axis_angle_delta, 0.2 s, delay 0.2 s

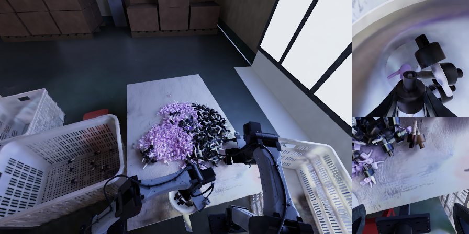R 218 -357 212, 16 -1 -99, -9 -100 0, 98. L 133 -116 53, -1 6 -100, -59 81 5, 28. Camera -53 -54 856, 67 -3 -75, -6 -100 -2

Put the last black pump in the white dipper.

right position: 0.0 0.0 0.0; rotation: 0.56 -0.46 0.69 0.1; gripper: 9.8
left position: 0.5 -0.5 -1.1; rotation: -0.84 -0.26 0.47 2.1; gripper: 0.0
